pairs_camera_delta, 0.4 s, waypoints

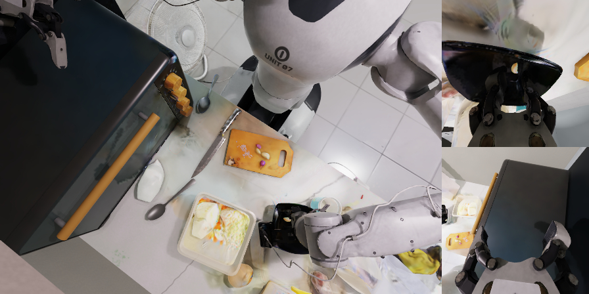R -334 -153 372, -29 87 41, -94 -33 4, 120. L 229 241 703, 1 18 98, -10 -98 18, 29. Camera 771, 0 -19 -98

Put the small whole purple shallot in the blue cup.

L: position x=-23 y=-57 z=-62 rotation rx=-0.4 ry=-1.8 rz=-4.8
